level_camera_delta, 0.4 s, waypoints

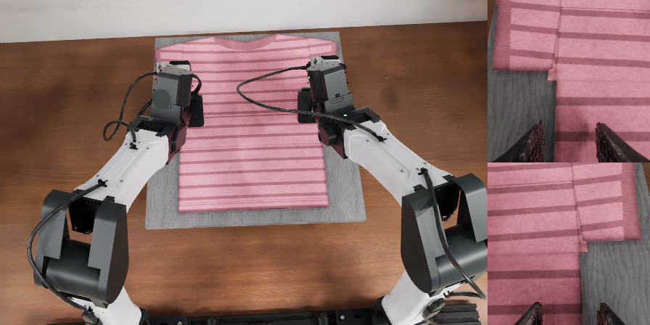R 150 781 459, -2 72 69, 100 0 3, 34. L -143 785 452, -2 72 69, 100 0 4, 33. Camera 911, -1 93 36, 100 1 0

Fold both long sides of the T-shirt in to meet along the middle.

R503517492499500500501 L498515493499501500501
